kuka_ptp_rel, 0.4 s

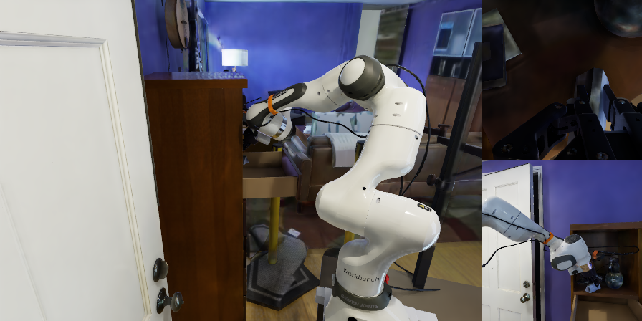R joints -109 31 64 -116 3 160 135, 505 503 -342, 8 63 -77, 98 -20 -5, 19. Camera -618 113 102, 88 29 -37, 31 -95 0

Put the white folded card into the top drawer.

PTP_REL {A1 -1.29, A2 0.03, A3 0.84, A4 0.03, A5 0.02, A6 -0.60, A7 -0.34}
GRIP(0.0)
